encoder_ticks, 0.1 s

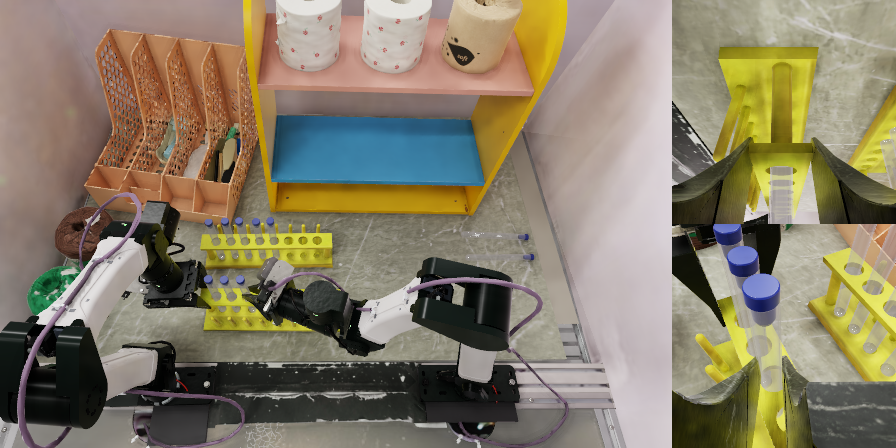R joints 74 104 36 62 9 1, 156 137 116, 42 90 -10, 91 -42 1, 13. L joints -6 67 41 -64 7 -94, 162 234 78, -1 -13 -99, 100 -2 0, 37. Camera -187 2 942, 52 -4 -85, -2 -100 4
2891,3233,2457,2753,2146,2057,13,1981,2809,2516,1322,2132,978,37

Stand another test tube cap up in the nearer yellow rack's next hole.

2892,3275,2448,2827,2153,2055,0,1981,2809,2516,1322,2132,978,18
